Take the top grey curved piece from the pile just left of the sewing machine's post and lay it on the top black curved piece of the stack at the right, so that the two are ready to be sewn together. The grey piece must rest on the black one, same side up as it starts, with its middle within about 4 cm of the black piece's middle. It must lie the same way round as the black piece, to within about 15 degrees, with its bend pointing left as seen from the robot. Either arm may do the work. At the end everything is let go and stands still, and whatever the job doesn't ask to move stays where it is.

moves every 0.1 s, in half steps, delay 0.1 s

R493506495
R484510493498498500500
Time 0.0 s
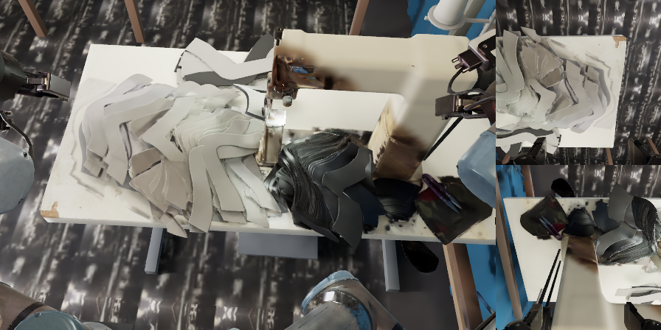C560 R592645357506586550400503506087 L413651371505589545400501508087

R462526481496496503500
R440538472494494503500
R407562460491492504500
R379580451487490506500
R352600448483486507500
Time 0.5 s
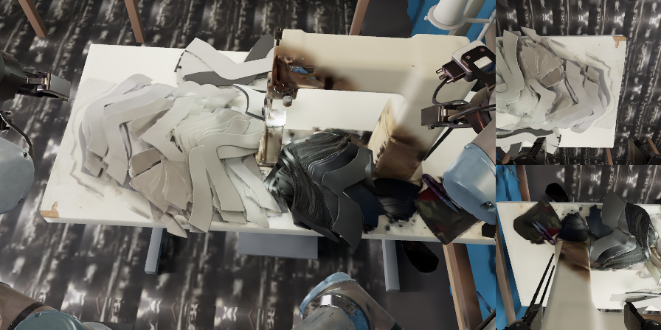C560 R585650354504587549400502504087 L413651371505589545400501508087

R334614447481484508500
R321624456481482508500
R316630463479482508500
R312634475479482508500
R312636486479482508500
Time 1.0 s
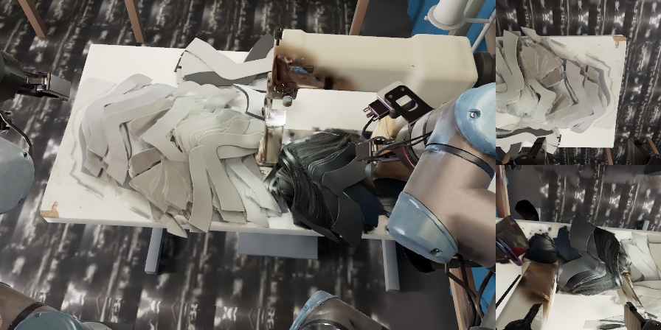C560 R563665348497591541400498497087 L413651371505589545400501508087

R313638500479482510475
R313640510479482510475
R318642519481484510475
R322644525481484508490
R332646529483484507490
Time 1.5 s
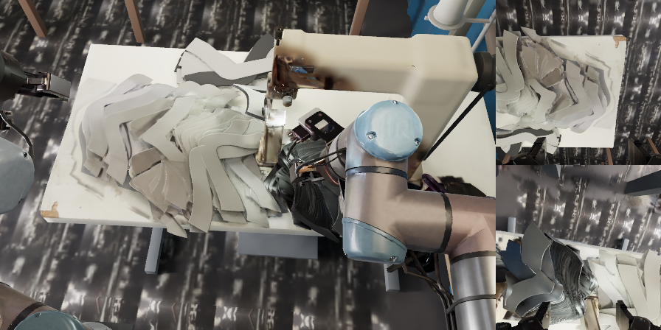C560 R533687348488595529401492487067 L413651371505589545400501508087

R341648531483486507500
R354648535485488505500
R364648537487488504500
R381646536489490504500
R393642538491492504500
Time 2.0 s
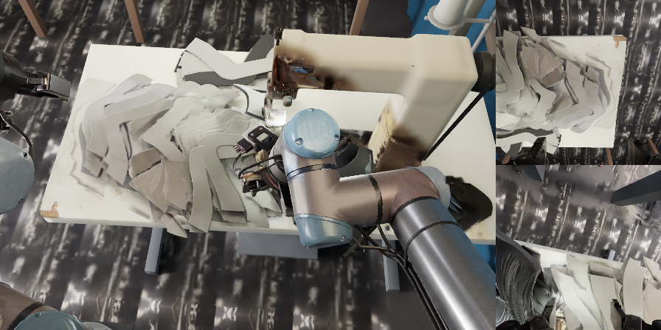C560 R510709353483596520403487481062 L413651371505589545400501508087

R409634535492494503500
R423624534494496503500
R442600527
R457578522
R472552513
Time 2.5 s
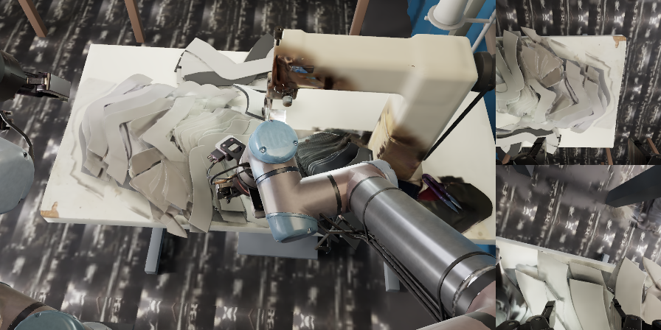C560 R496728359481597516403485479062 L413651371505589545400501508087

R483530509
R491516506
R496508503
R498502502
hold
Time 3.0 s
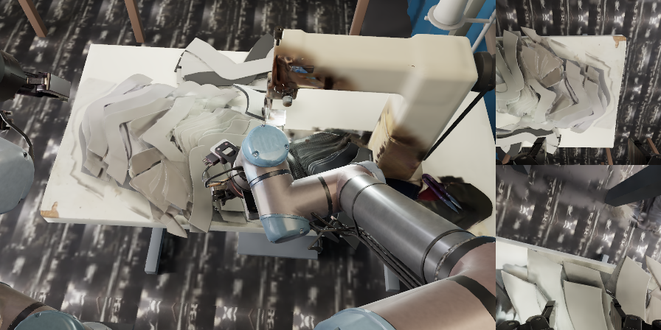C560 R494733360481597515404484479062 L413651371505589545400501508087

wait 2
R498506500
R496512499500498500500
R492528499502496500500
R489544498
R487554498
R488558500
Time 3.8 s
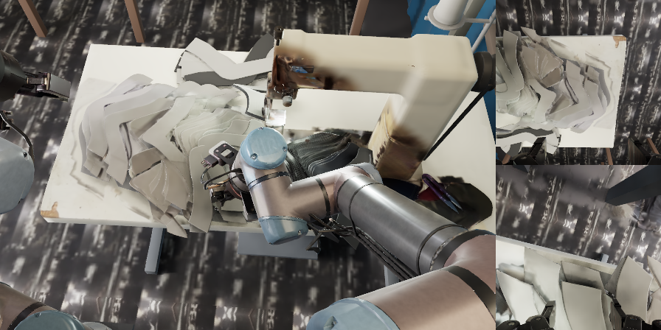C560 R493736360480597516404484477062 L413651371505589545400501508087

R490554502
R492548503
R494538503
R496530503
R498522500
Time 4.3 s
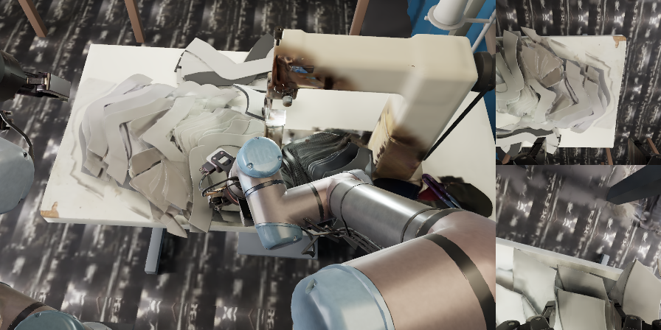C560 R491743361480597516404484477062 L413651371505589545400501508087

R498514500
R500508498500498498473
R500504498500498498473
R502502498500498500473
hold
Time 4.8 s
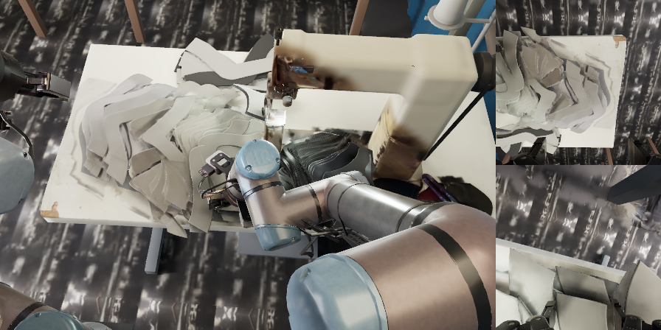C560 R491745361481597516404485476058 L413651371505589545400501508087

R502502500500500500481
R502502500500500500481
R502500500500500500481
R500490498
R498482498
R495466493
R490452490
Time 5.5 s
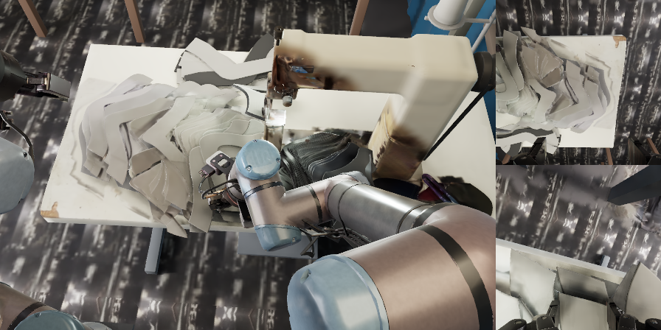C560 R491745361481597516404485476054 L413651371505589545400501508087

R482438481
R477428474
R474420456
R471416440
R471414418498500498490
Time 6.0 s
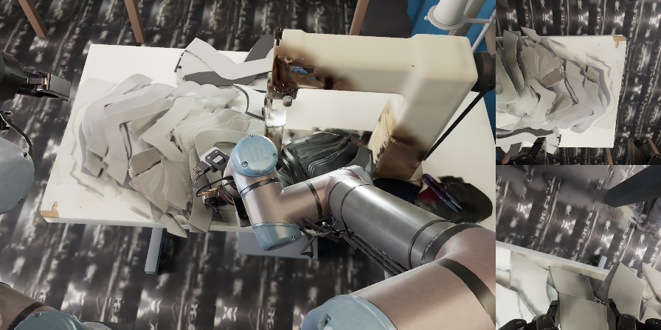C560 R489736357481597516404485476054 L413651371505589545400501508087

R471416400497498496490
R500420388495496497490
R529424383495494495490
R579440400493494493490
R620456421491492494490
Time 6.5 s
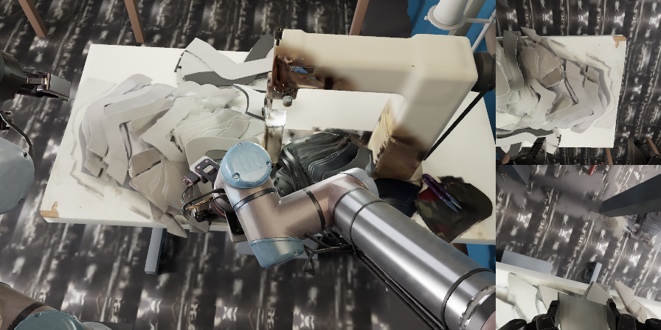C560 R487724343482597514404486475054 L413651371505589545400501508087

R655472447491492494490
R675484468491492494490
R688492484491492494490
R694496493491492496490
R693500501493494495490
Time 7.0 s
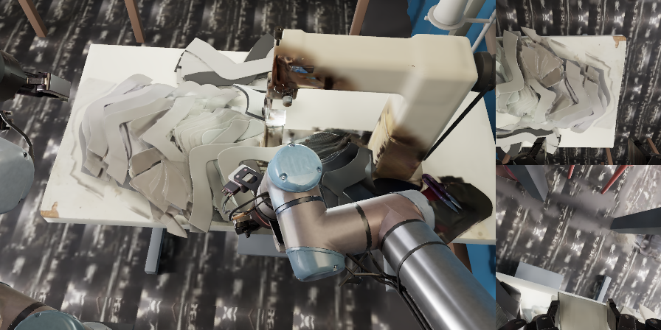C560 R510719336485598509405488471054 L413651371505589545400501508087

R692504507493494495490
R687510512493494495490
R682516515493494495490
R668526518493494497490
R658534518495496497490
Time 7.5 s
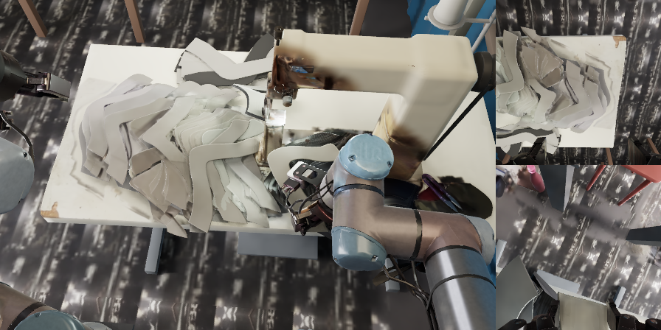C560 R539720337487599505406489469054 L413651371505589545400501508087

R635546516
R617556515
R588552514
R565548510498498498490
R542534507
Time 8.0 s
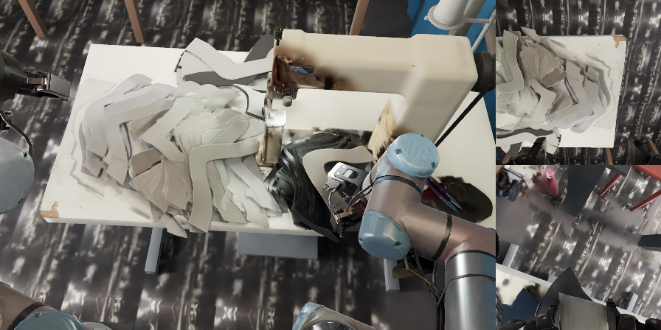C560 R557726340488599503406490467054 L413651371505589545400501508087

R525522504
R513512502
R506506501
hold
hold
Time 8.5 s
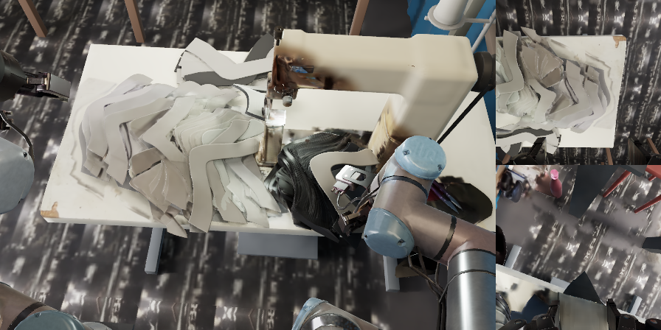C560 R562730341489599502406490467054 L413651371505589545400501508087

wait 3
R498502502
R498506502
R497516505500502500490
R495526505
R495532505
R495536505
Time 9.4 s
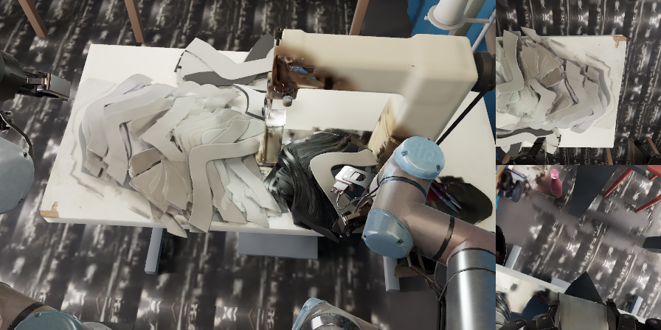C560 R562732341489599502406490467054 L413651371505589545400501508087

R497532505
R496528503
R498520502
R498512500
R498506500
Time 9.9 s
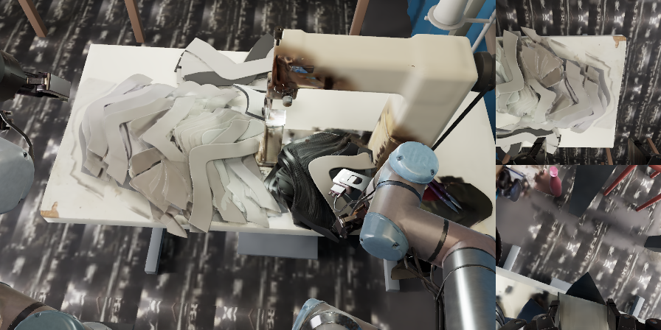C560 R562736342489599502406490468054 L413651371505589545400501508087

hold
hold
R500500500500502502518
R500500500500502502518
R500500500500502502518
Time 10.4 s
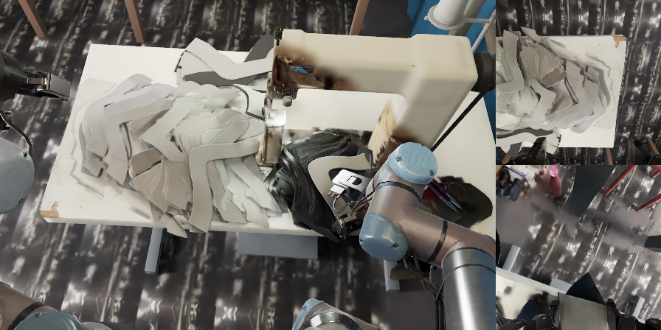C560 R562737342489599502406490468054 L413651371505589545400501508087

R500500500500500500518
R500490500500500500512
R500482500
R506458497
R511434496
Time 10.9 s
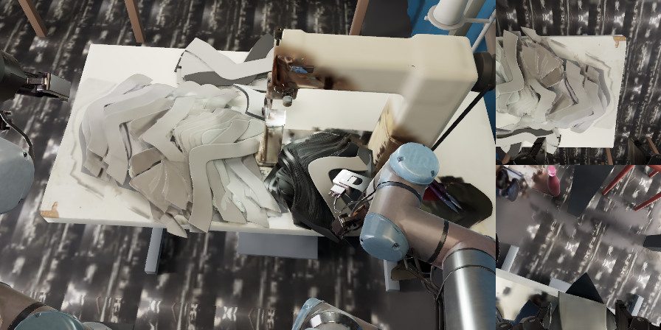C560 R562737341488599502406489468071 L413651371505589545400501508087

R526406487
R537386481
R550372473
R561364466
R563374464
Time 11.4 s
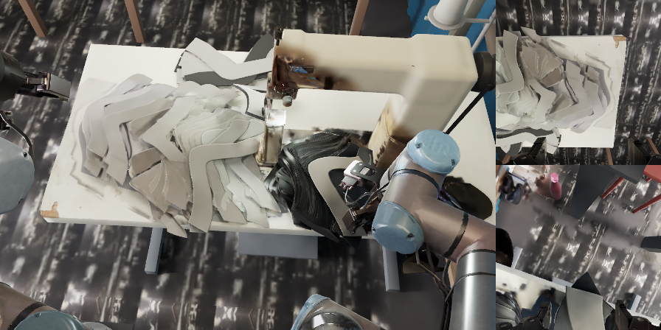C560 R566723339488599502406489468071 L413651371505589545400501508087

R563384464
R551410468
R540432476
R527456483
R517472491
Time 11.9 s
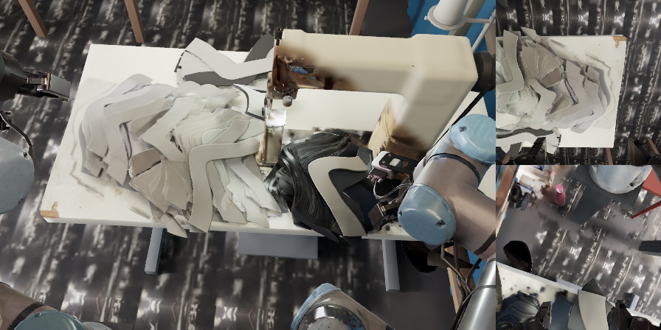C560 R574707335488599502406489468071 L413651371505589545400501508087

R509484494
R506492499
R504494499
R502496500
hold
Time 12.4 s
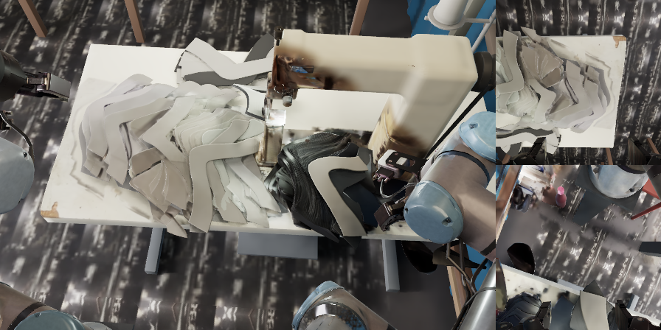C560 R575705334488599502406489468071 L413651371505589545400501508087

hold
hold
hold
hold
hold
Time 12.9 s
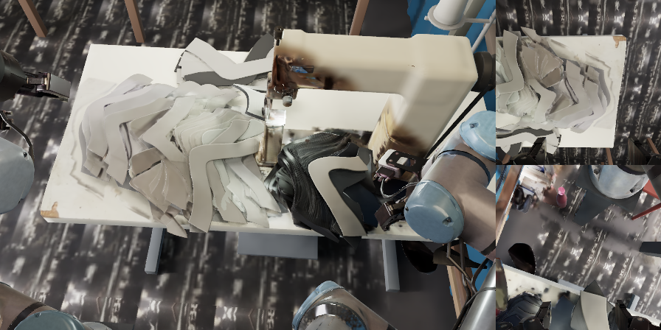C560 R576704334488599502406490468071 L413651371505589545400501508087

hold
hold
hold
hold
hold
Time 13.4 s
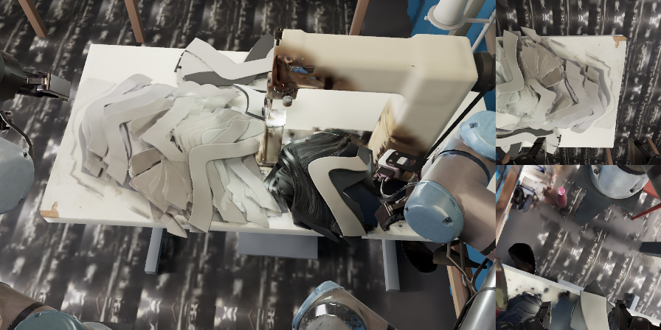C560 R575704334488599502406490468071 L413651371505589545400501508087

hold
hold
hold
hold
hold
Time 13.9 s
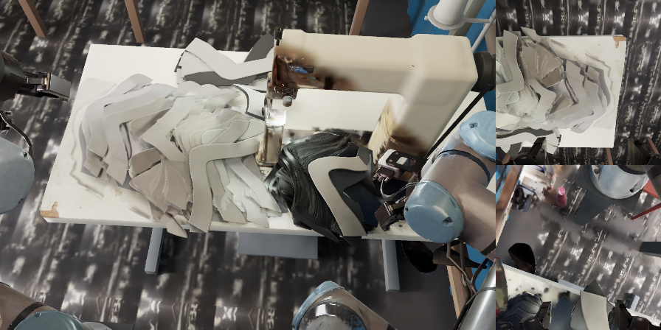C560 R575704334488599502406490468071 L413651371505589545400501508087

done
